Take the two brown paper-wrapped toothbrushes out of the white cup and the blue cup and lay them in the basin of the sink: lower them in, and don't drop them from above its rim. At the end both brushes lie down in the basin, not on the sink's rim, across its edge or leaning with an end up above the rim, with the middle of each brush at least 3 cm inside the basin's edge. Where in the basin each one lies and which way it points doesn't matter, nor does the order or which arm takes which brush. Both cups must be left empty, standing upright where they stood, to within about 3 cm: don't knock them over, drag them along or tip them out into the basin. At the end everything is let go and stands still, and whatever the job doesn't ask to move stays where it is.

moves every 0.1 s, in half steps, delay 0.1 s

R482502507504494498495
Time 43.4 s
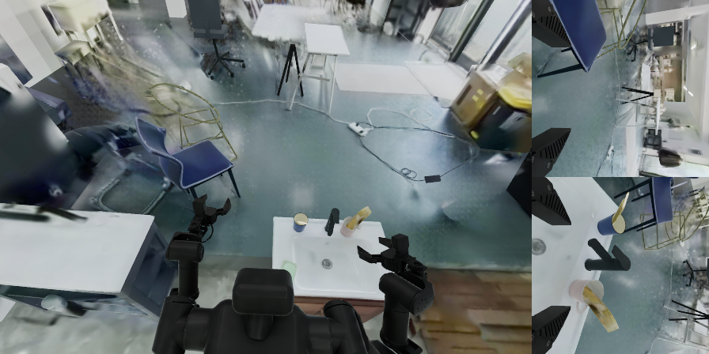C548 R616735367472560575594500535108e607744264 L449734429519527595598499481108e431761300

R465504515506488496495
R441506520509476491487
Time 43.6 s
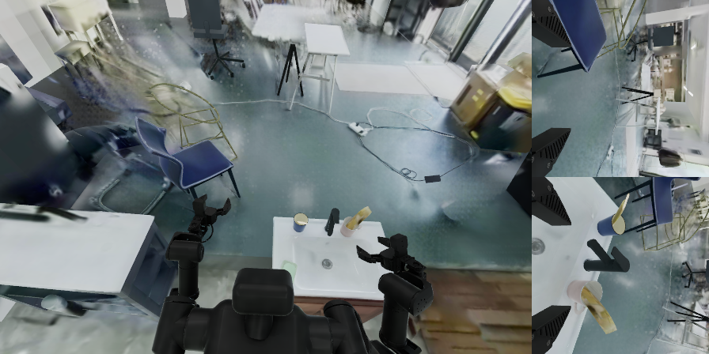C548 R613735368470559575592498539105e605745264 L449734429519527595598499481108e431761300

R432504525515470489489
R426506525517464487481
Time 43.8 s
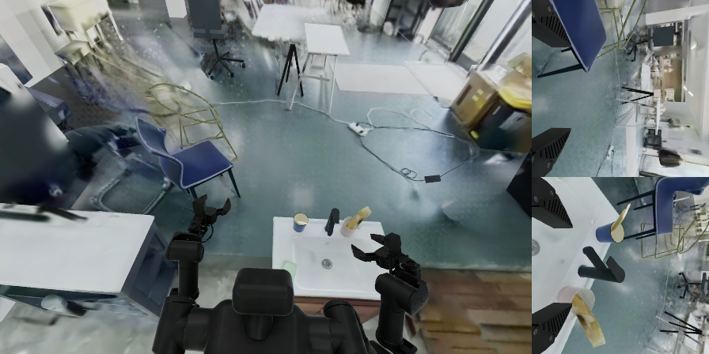C548 R607735371464556575587491548097e603747264 L449734429519527595598499481108e431761300

R424504526517462485486e485508489
R430506527515462485480e499500492
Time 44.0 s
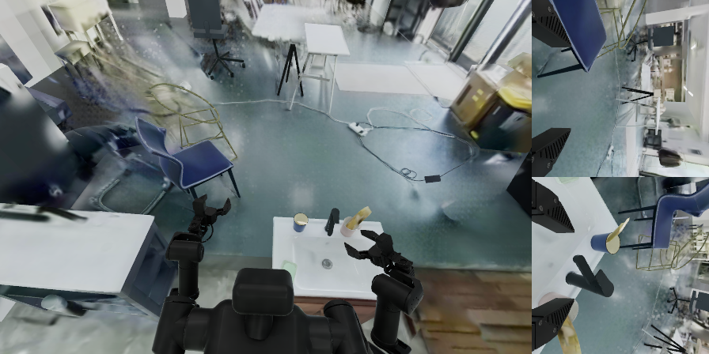C548 R598734374457553573579482559087e601749263 L449734429519527595598499481108e431761300

R434508525515460485485
R436508529515460485480
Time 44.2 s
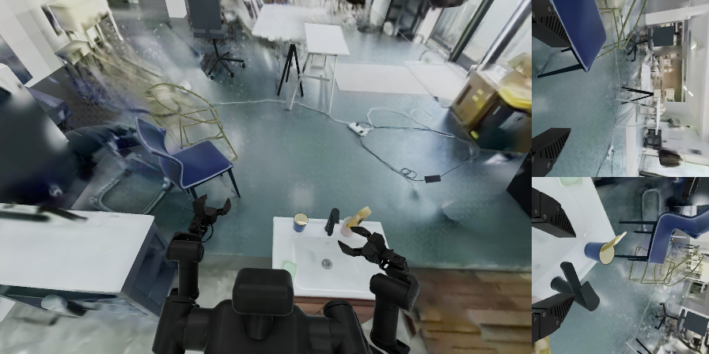C548 R592735376450552569568474569076e601749263 L449734429519527595598499481108e431761300

R436508531515460485485
R436510535515458483481
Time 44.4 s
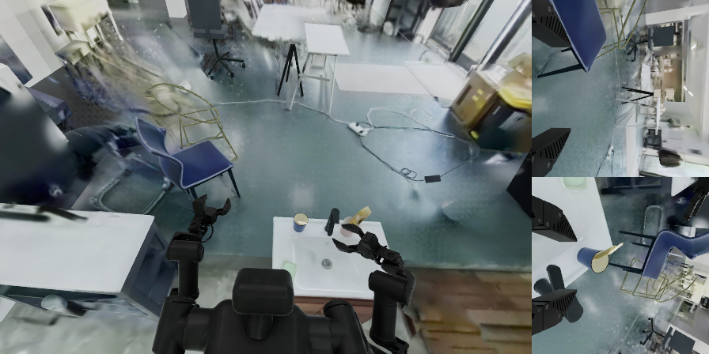C548 R585736379443551564556466576065e602748265 L449734429519527595598499481108e431761300

R438514537513458483487
R437520541513458483492
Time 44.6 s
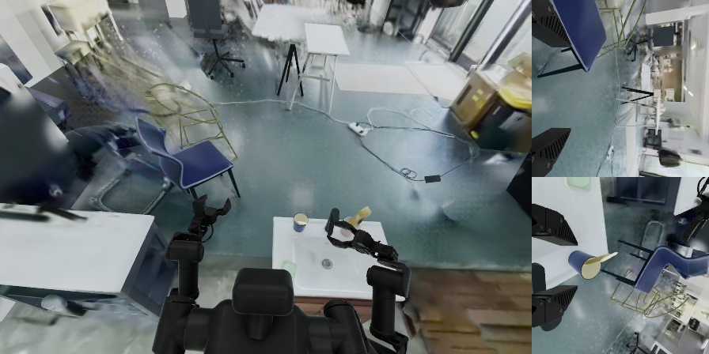C548 R579737383437552558541459581054e604747269 L449734429519527595598499481108e431761300

R437524545513458483500e536470558
R441530546509464487500e532470560
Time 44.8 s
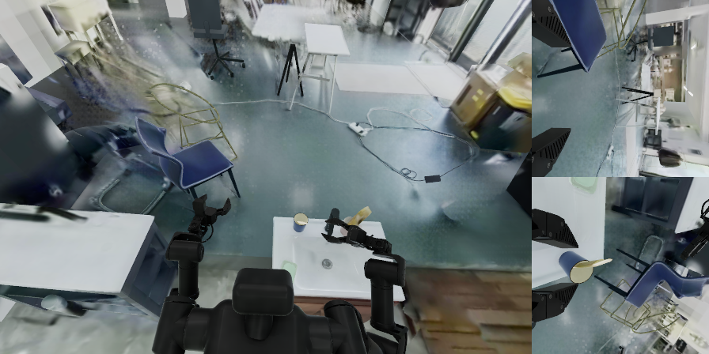C548 R572739387432553551526453584052e608744275 L449734429519527595598499481108e431761300

R451532546507470487500
R462526535505478492500
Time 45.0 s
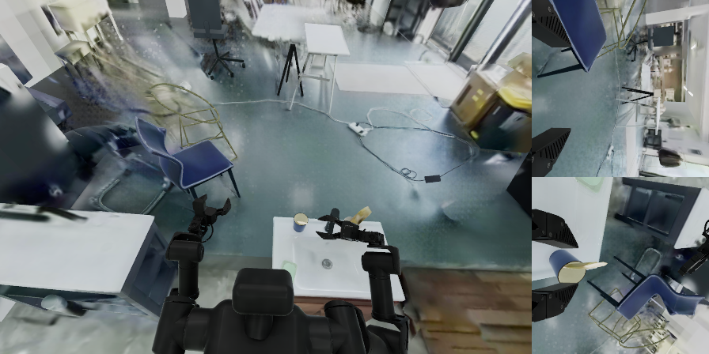C548 R567743392429555544514450585052e610742280 L449734429519527595598499481108e431761300

R474518528506484494500
R487510515502492498500
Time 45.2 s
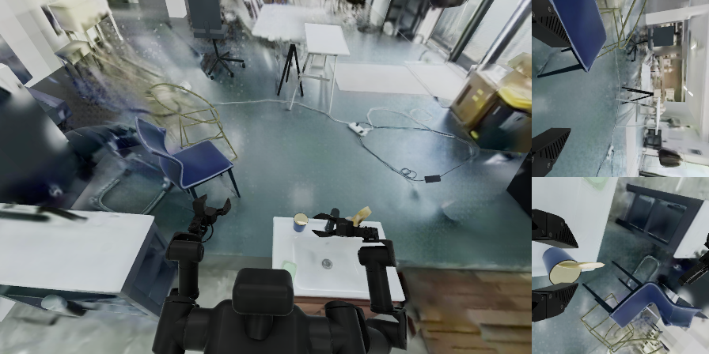C548 R564744394428555541508448585052e610741285 L449734429519527595598499481108e431761300

R496502506
hold
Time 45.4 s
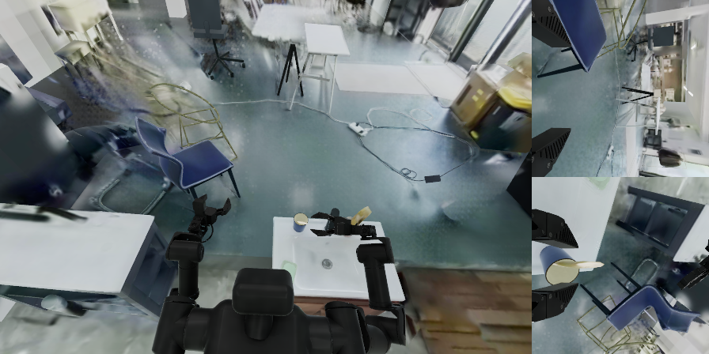C548 R563745395427555541508448585052e610741286 L449734429519527595598499481108e431761300

hold
hold
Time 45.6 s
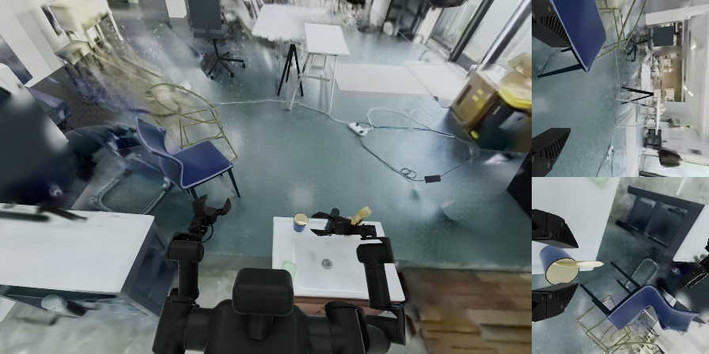C548 R563745395427555541508448585052e610741286 L449734429519527595598499481108e431761300

hold
R484512507
R469522514500502498500
R455532521
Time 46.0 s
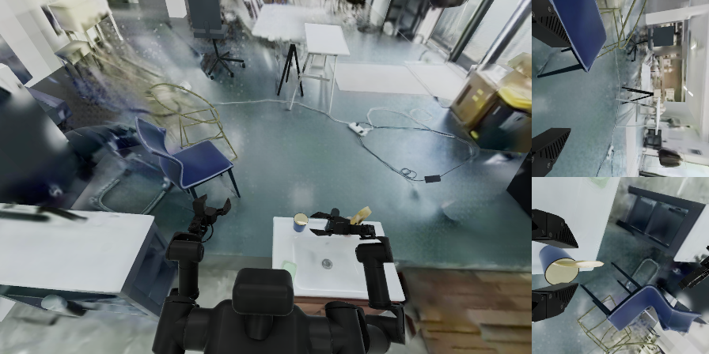C548 R561747397428556541508448585052e609741287 L449734429519527595598499481108e431761300

R448534524498500498500
R455532521
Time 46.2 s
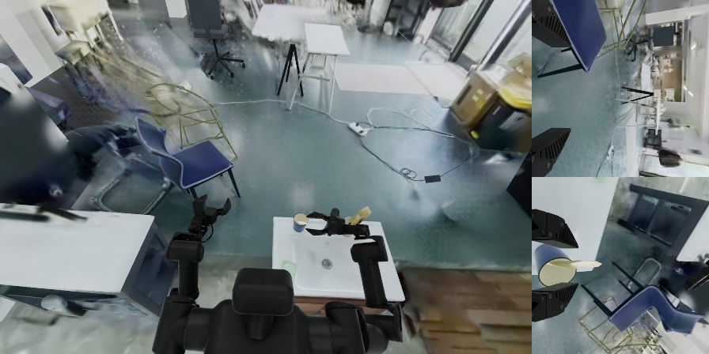C548 R556751399429557541508449585052e607742289 L449734429519527595598499481108e431761300

R463524517
R477516512500500502490
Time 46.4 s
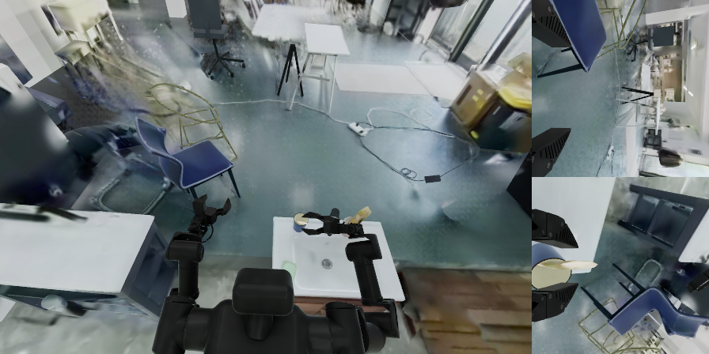C548 R553753401429557541508449586052e606743290 L449734429519527595598499481108e431761300

R484508507502500502490
R492502505502500500460
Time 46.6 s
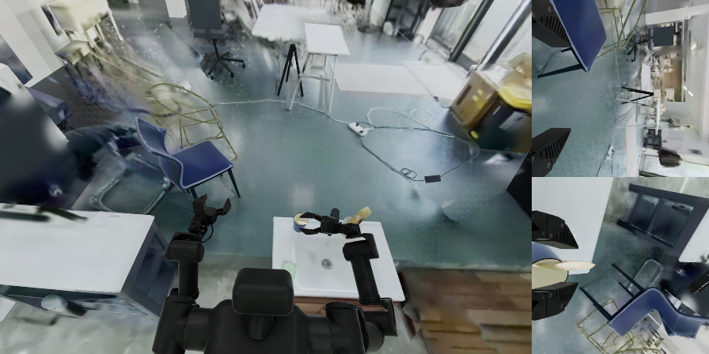C548 R551754402429557541508449585045e605744291 L449734429519527595598499481108e431761300

R496502502500500500460
R498500502500500500464
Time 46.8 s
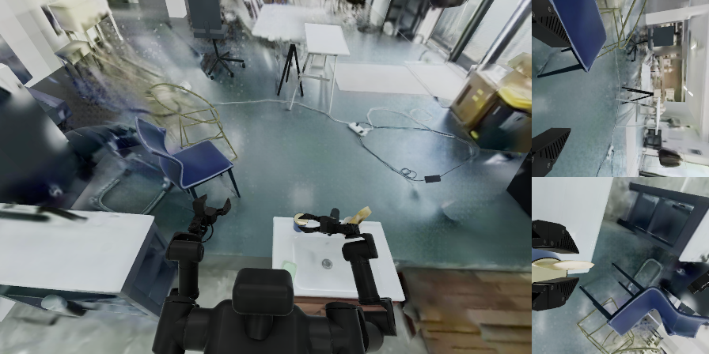C548 R551754402429557541508449585017e605744291 L449734429519527595598499481108e431761300

R498500500500500500483
R498500500500500500486
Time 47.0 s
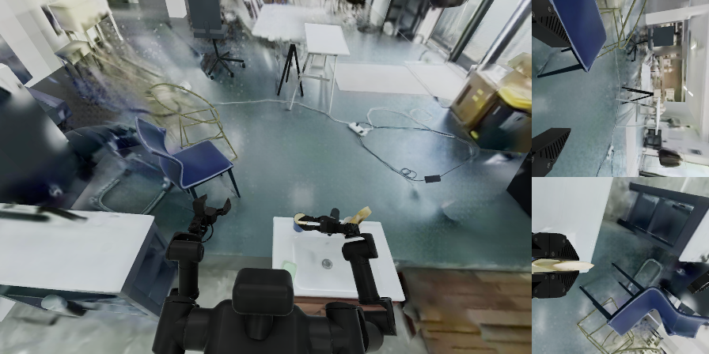C548 R551754402429557541508449585015e605744291 L449734429519527595598499481108e431761300

R498500500500500500486
R498500500500500500486
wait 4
R500486498
R500472496
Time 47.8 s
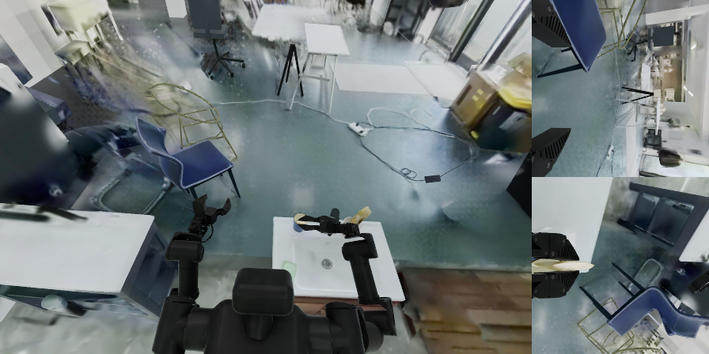C548 R551754402429557540508449586015e605744291 L449734429519527595598499481108e431761300

R502444494
R505424492
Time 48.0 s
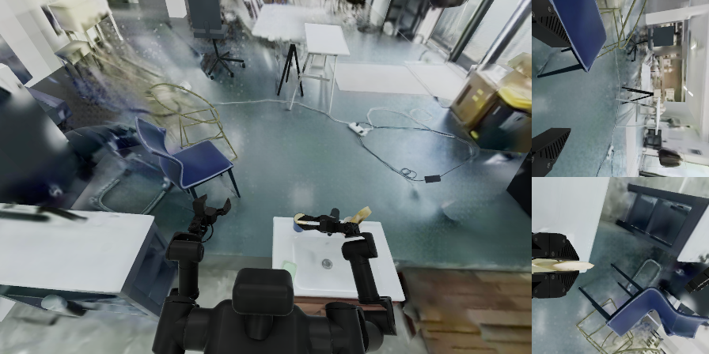C548 R550750401428557540508450586015e605743292 L449734429519527595598499481108e431761300

R507406489
R505398488
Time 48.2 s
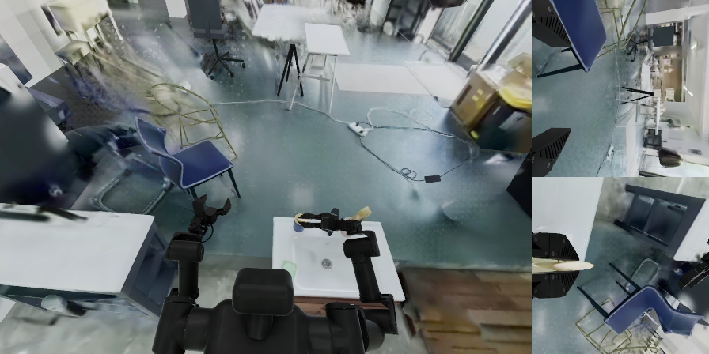C548 R550742399428557540508450586015e607742293 L449734429519527595598499481108e431761300

R505408492
R506424494
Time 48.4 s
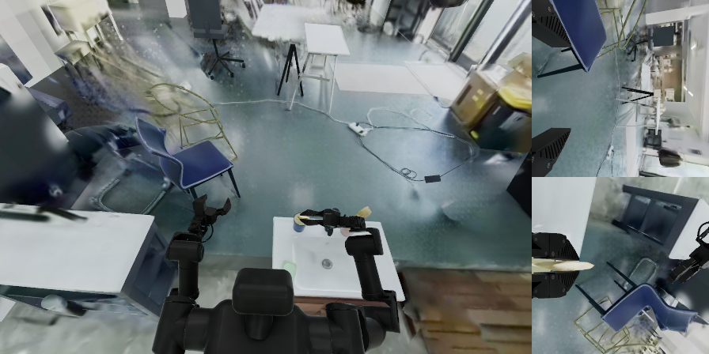C548 R550732398428557540508450586015e608739295 L449734429519527595598499481108e431761300

R504458498
R504482502
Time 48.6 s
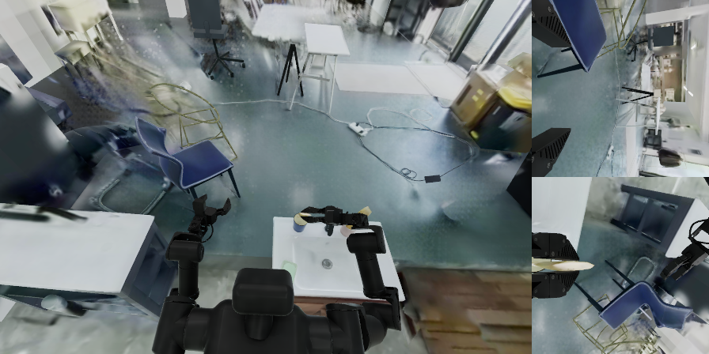C548 R550728398428557540508449586015e609738297 L449734429519527595598499481108e431761300

R504496500
R504498500
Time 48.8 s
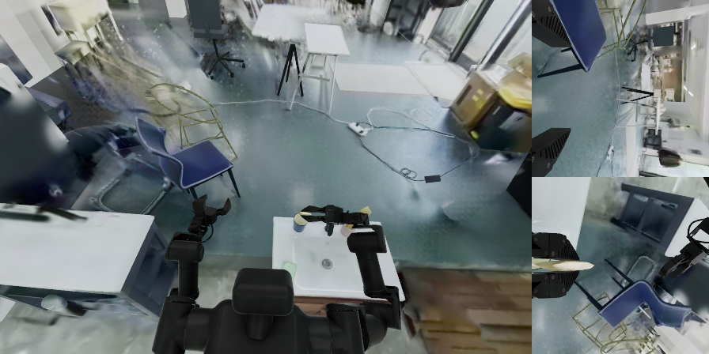C548 R551727398428557541508449586015e609738297 L449734429519527595598499481108e431761300

R504498500
R504498500
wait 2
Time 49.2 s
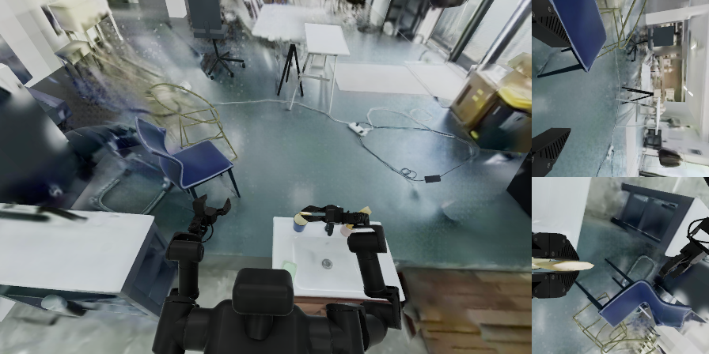C548 R551727398429557541508449585015e609738297 L449734429519527595598499481108e431761300

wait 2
R504500476506498494490
R507500453511496489490
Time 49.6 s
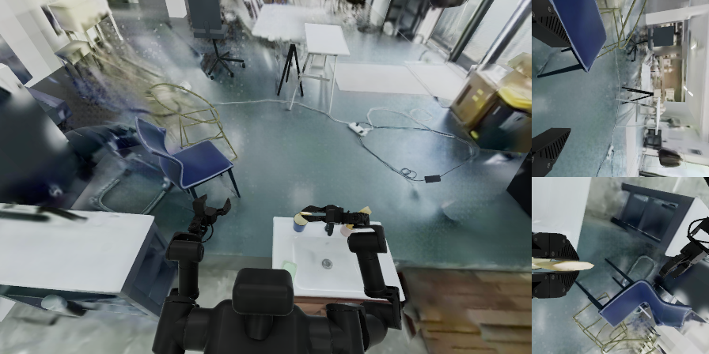C548 R551727396429557541507447585015e610738295 L449734429519527595598499481108e431761300

R513516427519494479490
R519534408522492470490
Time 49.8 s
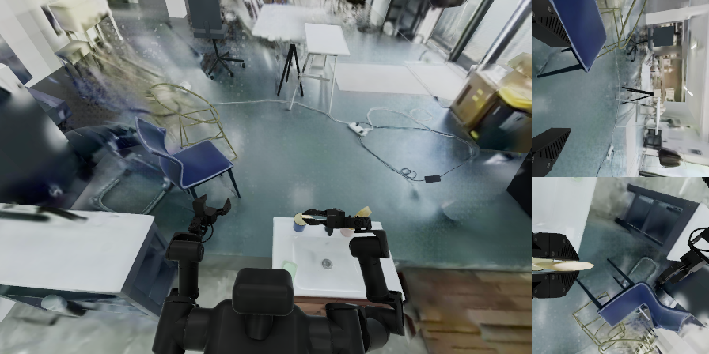C548 R552728389432559544501441581015e611739288 L449734429519527595598499481108e431761300

R519554406525490464490e517500378
R522568412525488460490e505500375
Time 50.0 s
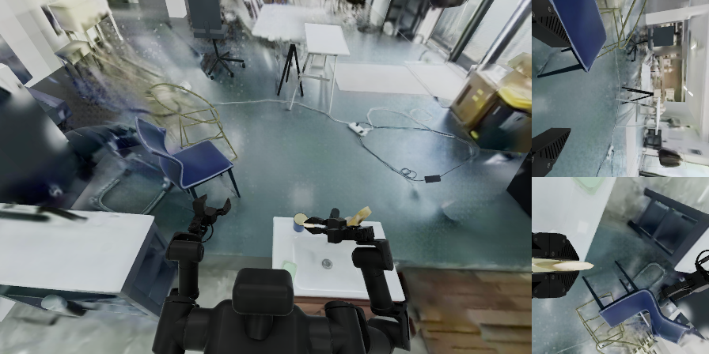C548 R554732380438563548490434574015e612739277 L449734429519527595598499481108e431761300

R520584420523486458490
R517586431523486460490
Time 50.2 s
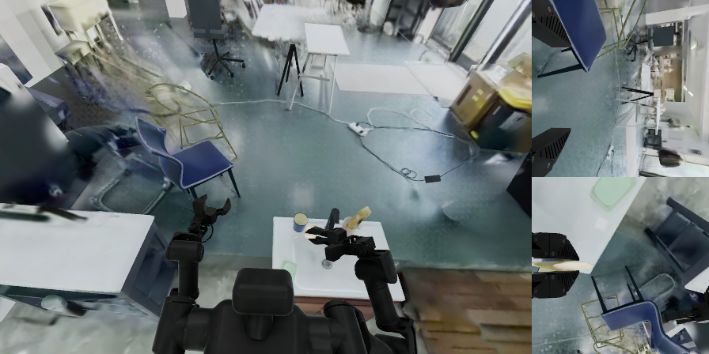C548 R556739372446567551475430566015e612740266 L449734429519527595598499481108e431761300

R514590439519482463490
R512594445517480461490
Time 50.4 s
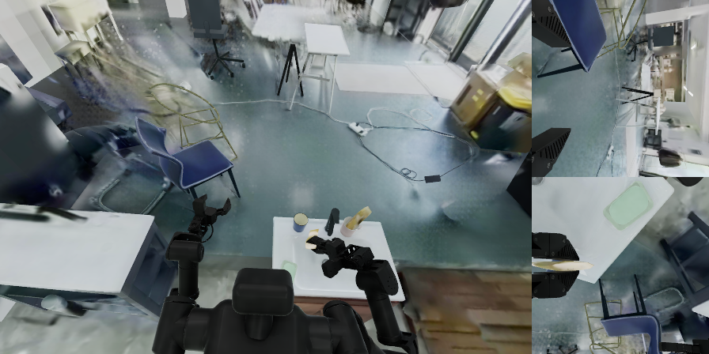C548 R557748366453570553460429558015e610740257 L449734429519527595598499481108e431761300

R513600455515478463490
R511604459513474463490
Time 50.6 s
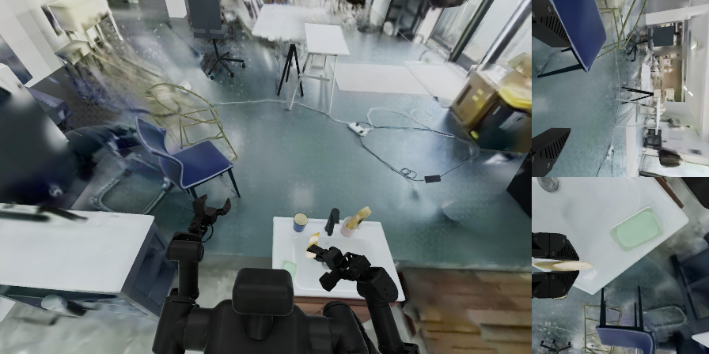C548 R559758362459573555445432549015e609739251 L449734429519527595598499481108e431761300

R512612467512470465490
R506616470512468467490
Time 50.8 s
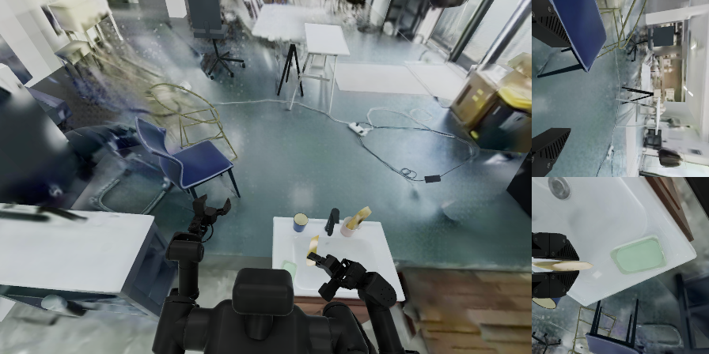C548 R560768359463575555431438538015e608738248 L449734429519527595598499481108e431761300

R505626480510468469490
R501630486508466471490e495510508
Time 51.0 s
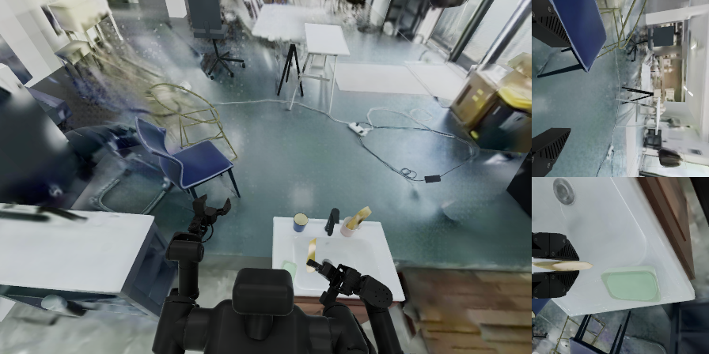C548 R561781356466577554420446527015e607739247 L449734429519527595598499481108e431761300

R498606496505474480490e499508516
R496586500503480488490
